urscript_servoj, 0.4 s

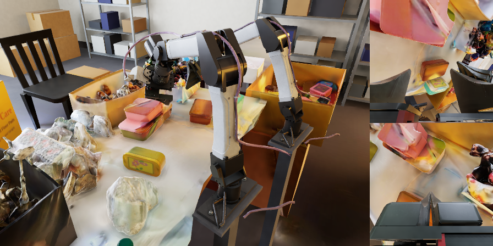R joints -2 114 86 -26 -51 -29, 466 -125 124, 40 76 -51, 77 -58 -26, 0. L joints -15 99 84 -39 6 -62, 409 67 168, 52 -25 -81, 55 -63 55, 87. Camera -267 728 589, 57 -65 -51, -75 -66 0
servoj([-0.0306, 1.9907, 1.5018, -0.4486, -0.8864, -0.5035]) # right
rq_move(255) # right
servoj([-0.2699, 1.7344, 1.4574, -0.6848, 0.1074, -1.0904]) # left
rq_move(0) # left

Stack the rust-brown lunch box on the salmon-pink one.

servoj([-0.1764, 1.9862, 1.5271, -0.6860, -1.0672, -0.7973]) # right
servoj([-0.4340, 1.5825, 1.2628, -0.5785, 0.0466, -1.2947]) # left
